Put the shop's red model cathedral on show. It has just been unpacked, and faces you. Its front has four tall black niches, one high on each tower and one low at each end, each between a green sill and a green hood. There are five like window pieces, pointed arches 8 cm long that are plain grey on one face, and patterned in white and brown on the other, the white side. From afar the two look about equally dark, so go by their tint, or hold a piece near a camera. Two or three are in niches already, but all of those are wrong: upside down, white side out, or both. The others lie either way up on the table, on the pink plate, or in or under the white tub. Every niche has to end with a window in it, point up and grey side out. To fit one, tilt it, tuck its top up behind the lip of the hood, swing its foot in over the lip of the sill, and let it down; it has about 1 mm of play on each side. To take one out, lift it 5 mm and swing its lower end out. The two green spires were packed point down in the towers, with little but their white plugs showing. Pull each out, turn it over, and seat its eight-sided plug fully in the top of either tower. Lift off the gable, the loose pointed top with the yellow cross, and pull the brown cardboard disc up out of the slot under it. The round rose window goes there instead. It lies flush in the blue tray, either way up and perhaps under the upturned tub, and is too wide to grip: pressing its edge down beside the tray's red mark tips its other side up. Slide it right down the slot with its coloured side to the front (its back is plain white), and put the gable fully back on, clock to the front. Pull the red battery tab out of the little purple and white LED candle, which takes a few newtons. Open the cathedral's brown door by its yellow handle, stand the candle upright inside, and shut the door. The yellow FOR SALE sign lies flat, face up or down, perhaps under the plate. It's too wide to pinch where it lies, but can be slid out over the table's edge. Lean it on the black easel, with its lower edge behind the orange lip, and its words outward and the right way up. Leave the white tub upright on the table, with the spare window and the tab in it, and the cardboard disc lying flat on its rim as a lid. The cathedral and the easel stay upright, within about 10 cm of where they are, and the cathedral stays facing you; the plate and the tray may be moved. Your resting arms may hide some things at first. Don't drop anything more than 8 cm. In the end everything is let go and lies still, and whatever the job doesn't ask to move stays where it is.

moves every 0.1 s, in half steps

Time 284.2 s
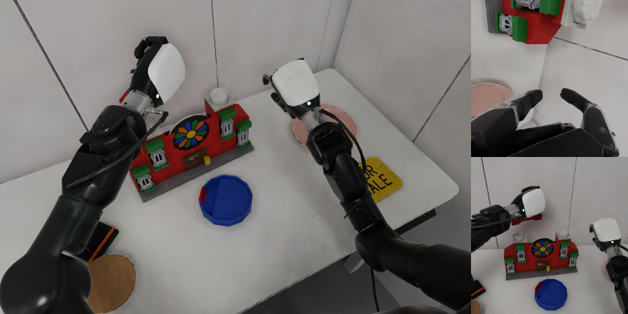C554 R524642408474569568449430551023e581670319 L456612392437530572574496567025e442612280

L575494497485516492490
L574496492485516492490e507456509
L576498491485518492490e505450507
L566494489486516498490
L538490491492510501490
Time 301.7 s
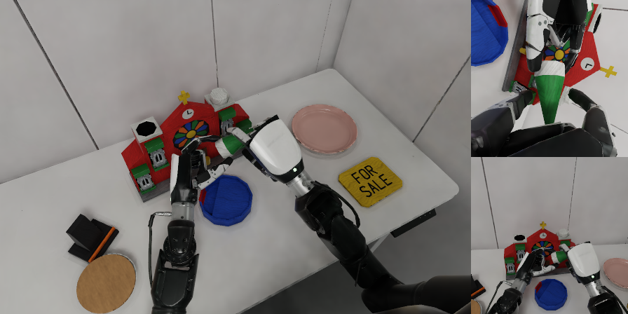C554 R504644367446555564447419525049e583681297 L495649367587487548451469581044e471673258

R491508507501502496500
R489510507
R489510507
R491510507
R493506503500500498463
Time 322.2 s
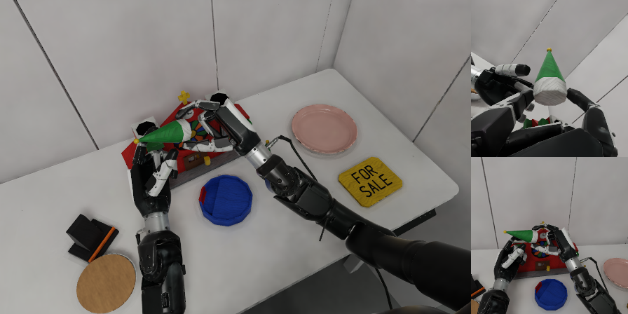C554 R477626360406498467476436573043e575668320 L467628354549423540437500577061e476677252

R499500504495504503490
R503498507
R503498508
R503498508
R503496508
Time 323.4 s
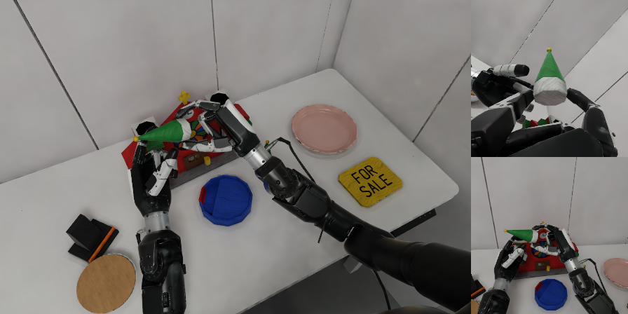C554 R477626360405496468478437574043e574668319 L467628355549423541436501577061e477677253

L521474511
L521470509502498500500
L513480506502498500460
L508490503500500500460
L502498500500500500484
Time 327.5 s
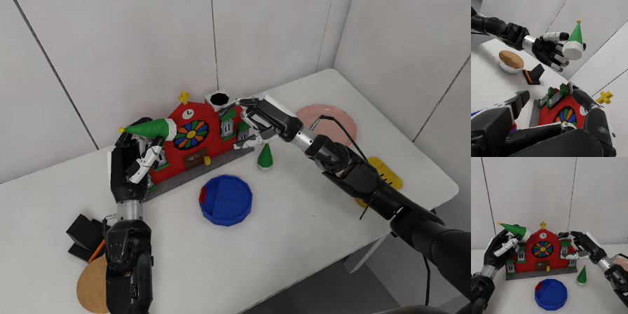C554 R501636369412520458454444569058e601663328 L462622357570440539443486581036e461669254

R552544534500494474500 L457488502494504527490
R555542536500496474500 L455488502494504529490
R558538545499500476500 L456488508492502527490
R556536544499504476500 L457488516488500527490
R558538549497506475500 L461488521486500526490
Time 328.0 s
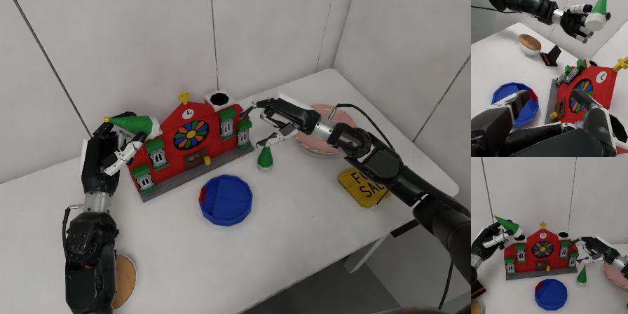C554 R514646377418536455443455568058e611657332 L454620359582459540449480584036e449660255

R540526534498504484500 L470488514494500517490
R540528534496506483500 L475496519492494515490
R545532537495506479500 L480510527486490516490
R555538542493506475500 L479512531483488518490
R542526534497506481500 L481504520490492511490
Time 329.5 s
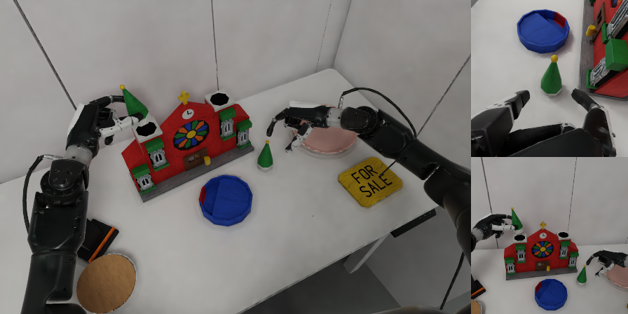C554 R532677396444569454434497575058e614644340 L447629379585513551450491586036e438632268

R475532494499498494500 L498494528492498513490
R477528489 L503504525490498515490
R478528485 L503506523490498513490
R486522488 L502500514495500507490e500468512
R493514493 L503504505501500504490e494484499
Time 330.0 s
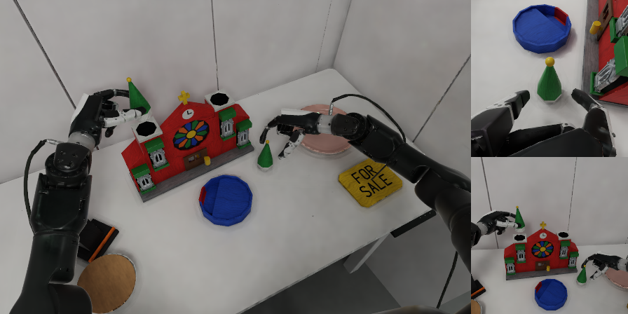C554 R528682393447570452433500574058e610646340 L448630384583524550451493587036e439626273

R498506498 L499510496505498507490
R498504500 L491512491505498505490
R500506502 L492514487
R500504502 L494518487504498503490
L493516489506498503490
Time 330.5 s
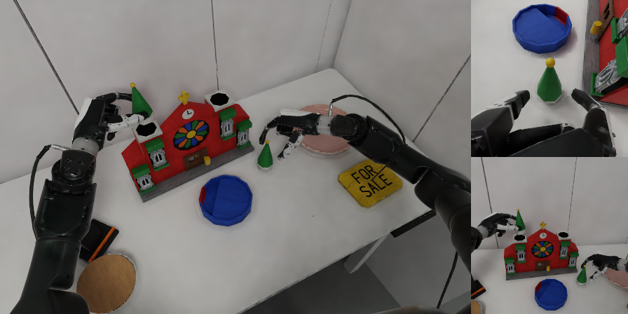C554 R528682393447570453433499574058e610646340 L449632383582525551451487586036e439627272

L495514491e490502486
L493510493e491496491
L491504495
L490496499
L492496499
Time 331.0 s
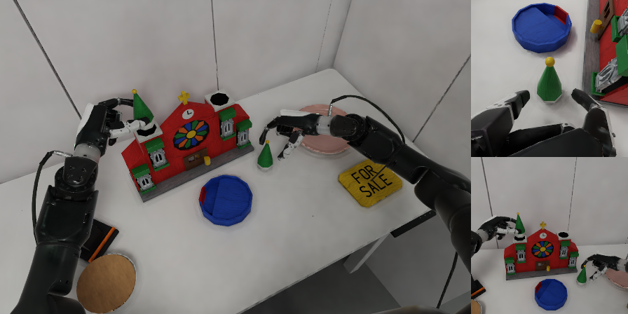C554 R527683393447570453433500574058e610646340 L449635382582526551451487586036e438628270

L494496499
L494496499
L496498499
hold
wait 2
L502506498501498504490
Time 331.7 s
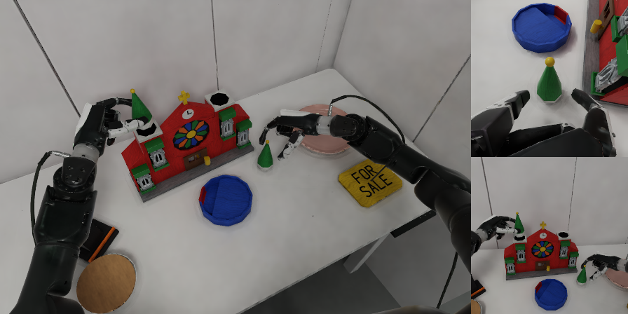C554 R527683393447570453433500574058e610646340 L448635382582526552450486585036e437628270

L505514495505496511490
L509520493503498508490
L509528491
L505526491
L503516490
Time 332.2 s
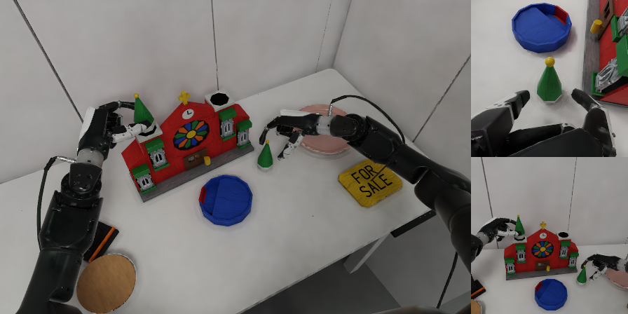C554 R527683393447570453433500574058e610646340 L449637381580527554449483584036e437630268

L503510490
L503508490e489492490
L503508496492500497490e492482499
L500508502485502494490
L501502508483502494490
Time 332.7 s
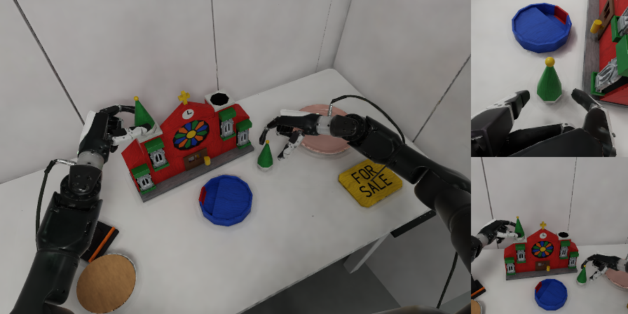C554 R527683393447570453433500574058e610646340 L449638380581527552449489585036e436628268

L503500510485502492490
L503502510489502494490
L503504508492502497490
L505506505e499480508
L506508503e497482504
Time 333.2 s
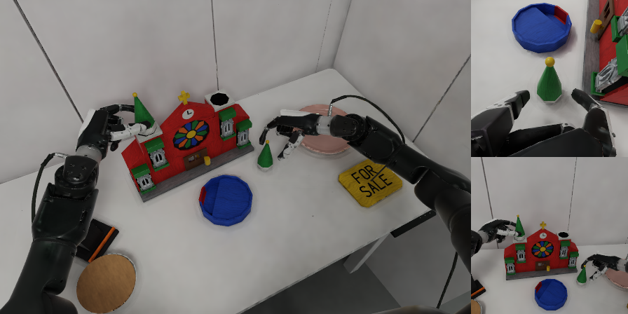C554 R527683393447570453433500574058e610646340 L449638381582526550449497586036e436624270

L502514500
L502518500
L502522500
L502526502
L502530502
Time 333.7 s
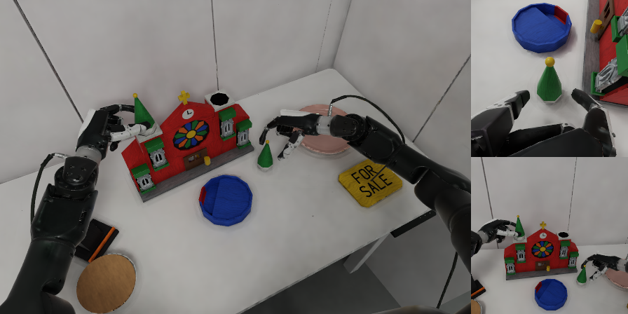C554 R527683393447570453433500574058e610646340 L449639381583527550450495586036e436623270

L504534503
L506532501e503500505
L506530501e501498504
L506530501493500503490
L508528501493500503490
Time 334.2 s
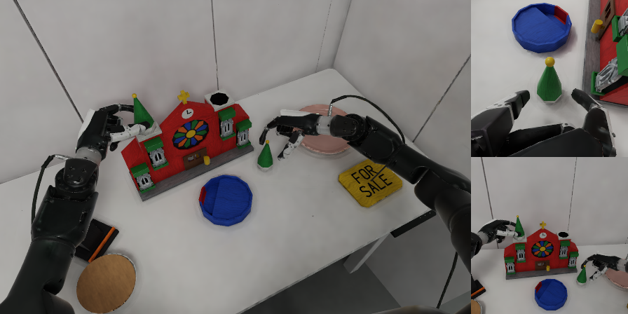C554 R527683393447570453433500574058e610646340 L448639382582526550449494586036e436623270

L506528499494500501490
L506528499494500501490
L508528499494500501490
L506528499494500501490
L506528499494500501490
L508528499494500501490
L506528499494500501490
L506528499494500501490
L506528499494500501490
L506528499494500501490
L504512499496502501490
L500496498500502502490
L500496498
hold
L502506500498500502490
L502510500496500499490
L504514501
L506518501494500499490
L504520501e501496504
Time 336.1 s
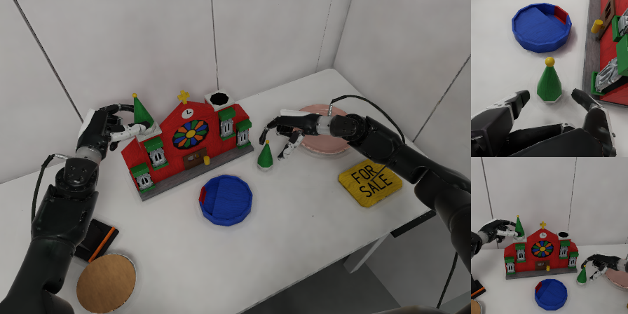C554 R527683393447570453433500574058e610646340 L448639382582526551449494586036e436622270

L502522500
L504520501
L504520501
L504520501
L504520501
L504520501
L504520501
L504520501
L504520501
L504520501
L504520501
L504520501
L504518501
L504518501
L500510498499500504490
L499500496503498505490
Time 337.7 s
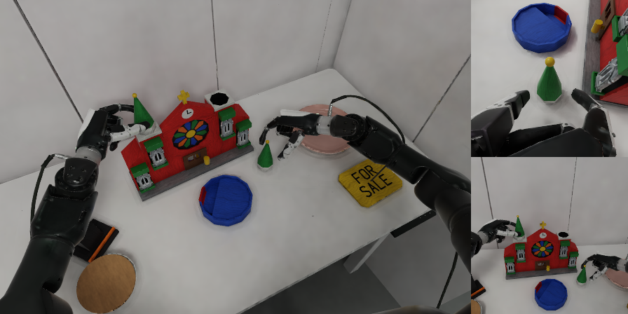C554 R527683393447570453433500574058e610646340 L448639382582526550449494586036e436622270

L501502494509498507490
L501506494513500510490
L503508494511500508490
L501506494508500503490
L503504492
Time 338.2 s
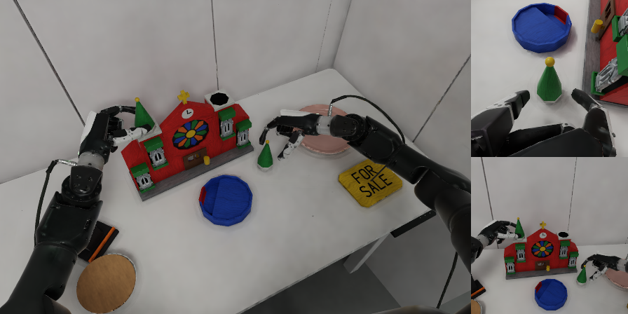C554 R527683393447570453433500574058e610646340 L449640381580527553449485585036e435624269

L503504492
L499502496498500500490
L496500497492500497490
L498498502491500495490
L502500502491502495490
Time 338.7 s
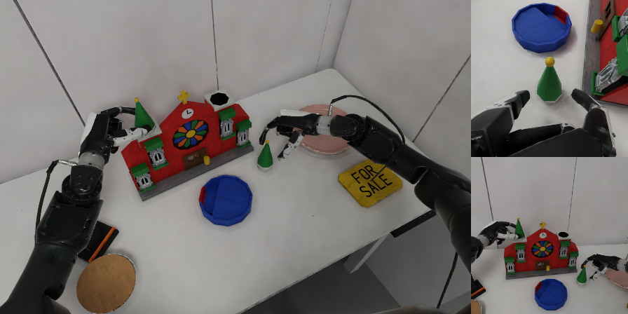C554 R527683393447570453433500574058e610646340 L448641381580527553448488585036e435624269

L502500502491502495490
L504502503491502495490
L501504504493502495490
L501508504495502495490
L500512502
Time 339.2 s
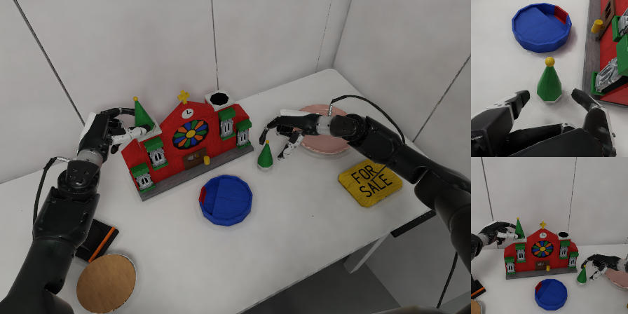C554 R527683393447570453433500574058e610646340 L448642382582527551449495586036e436622270

L500512502
L500508500
L500506500
hold
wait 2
L500504500
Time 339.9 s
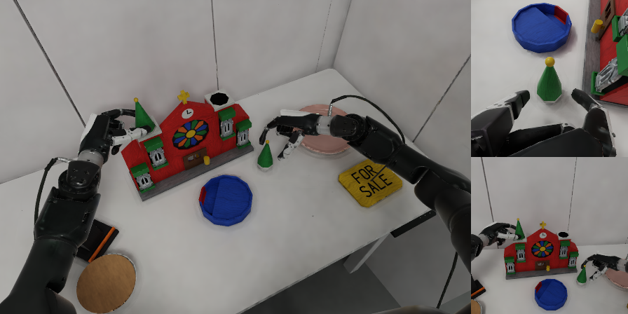C554 R527683393447570453433500574058e610646340 L448643382582527550449496586036e436623271

L500508500
L500512500
L500514500
L502512500
L502512500
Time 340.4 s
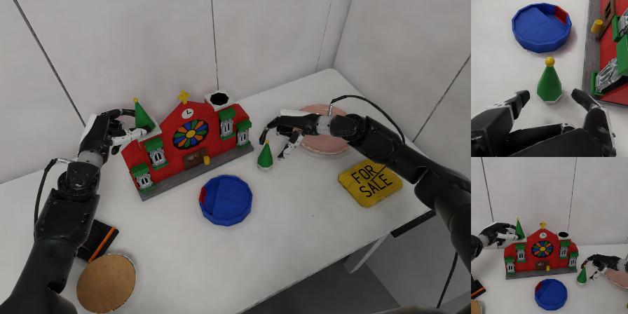C554 R527683393447570453433500574058e609646340 L448643382583526550449495586036e436623271

L502512500
L502512500
L502512500
L502512500
L502512500
L502510500
L502512500
L502512500
L502512500
L502512500
L502510500
R493510495 L500506500497498504490
R486520488 L498500500
R480528481498500498500 L498500500498498502527
R479532477 L496500497498500502527
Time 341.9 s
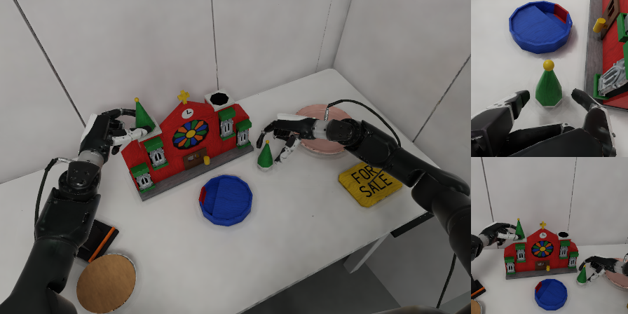C554 R525686391447571453433500575058e608648339 L448643382582527550449496586043e436623271

R486520486498500498460 L481490489500500502515
R493510493498500500460 L472480482500500500505
R500502500500500500483 L465476477
R500502500500500500486 L467478479
R500502500500500500486 L474480484
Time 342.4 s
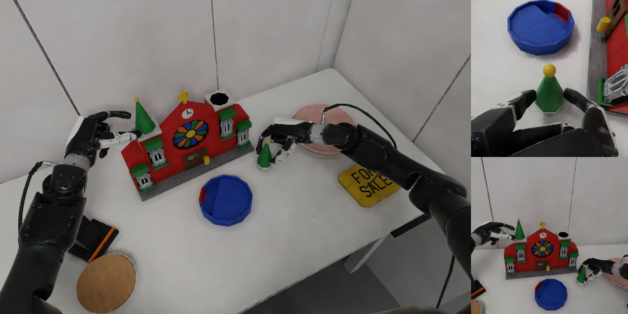C554 R524687390447570452433501574036e607649339 L442641378581528551448496585050e434621268

R500502500500500500486 L481482489
L485484492
L487484492
L485484492
L483486492
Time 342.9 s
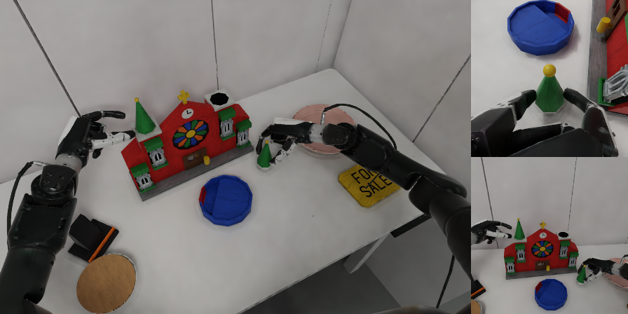C554 R524687390447570452433501574036e607649339 L440640377582528550449497586050e432620266

L485486492
L491490495
L496490497
L500492498
L500492498
L500492498
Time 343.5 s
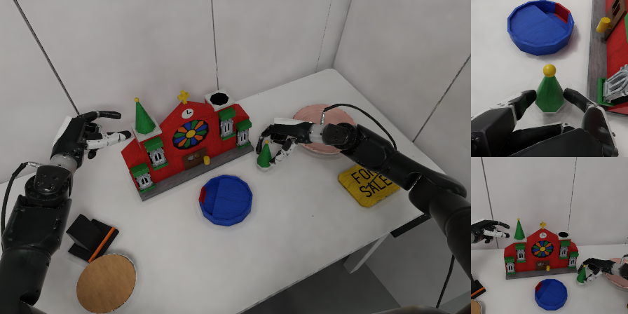C554 R523687390447570452433501574036e607649339 L438639376582528551448497585050e432619266

L500492498
L500494500
hold
hold
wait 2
R502472502
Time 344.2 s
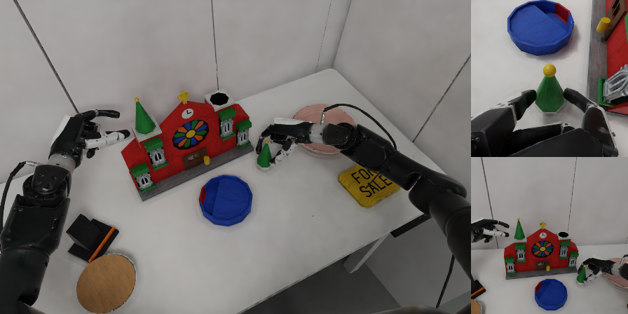C554 R523687390447570452433501575036e608648339 L437638376582528551448496585050e432619265

R504444503
R512408504506496503490
R523382509513492506490
R520364515515490510490
R514360518514492516490
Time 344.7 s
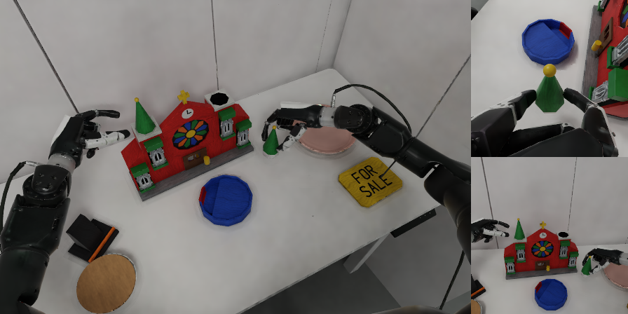C554 R527672390449572452430498572036e613643341 L437638376582528551448496585050e432619265

R494362525507496521490
R481366532503496525490
R470374544500500516490
R464380555499506508490
R446384565502514502490
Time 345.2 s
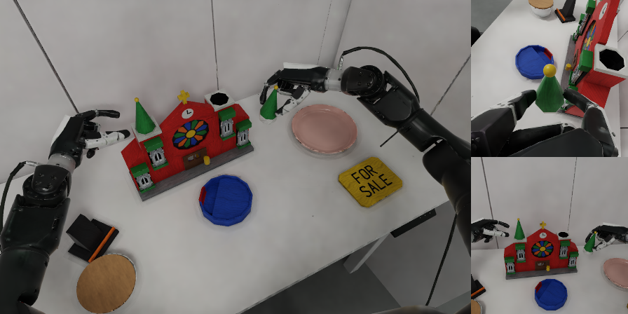C554 R523644400440566454432490573036e608631348 L437638376582528551448496585050e432619265

R435388572506520499490
R427410556508520497490
R426428540506518499490
R425442530504516501490
R449460517502508502490
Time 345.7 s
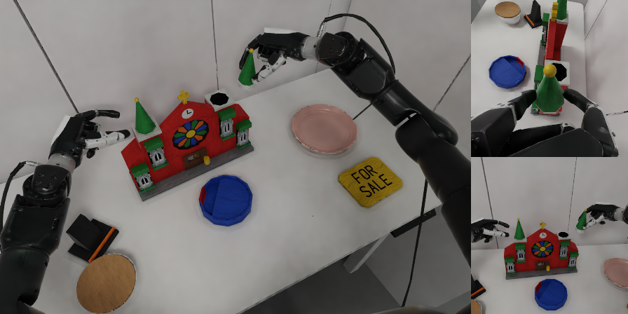C554 R509630412436568466445489583036e592620353 L437638376582528551448496585051e432619265

R445468504502506500490
R433476501500506498490
R423476499501508496490
R436474493
R450482485
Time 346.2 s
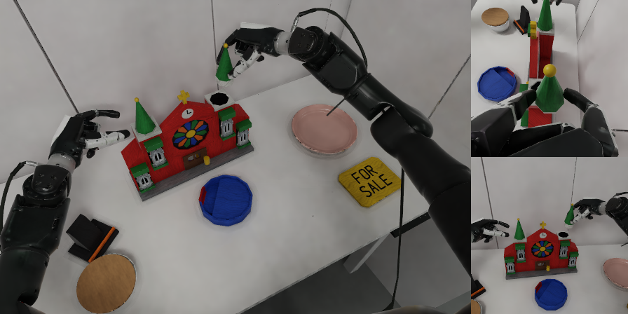C554 R496628412436570468448491585036e580615353 L437638376582528551448496585051e432619265

R462494484504500501490
R468502485
R476500484
R486504486504500503490
R499508490e531484508
